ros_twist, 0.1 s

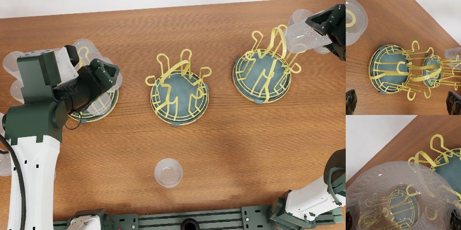R 415 -328 318, 64 43 -64, -25 -68 -69, 77. L 336 185 292, 62 -43 -65, 19 -72 66, 84. Camera 15 32 903, 34 0 -94, -6 -100 -2

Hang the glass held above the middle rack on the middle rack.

right_twist: {linear: {x: -0.024, y: 0.132, z: 0.019}, angular: {x: 0.41, y: -0.12, z: 0.13}}
right_gripper: {position: 0.037}
left_twist: {linear: {x: -0.007, y: -0.048, z: 0.029}, angular: {x: -0.37, y: -0.07, z: -0.08}}
left_gripper: {position: 0.085}
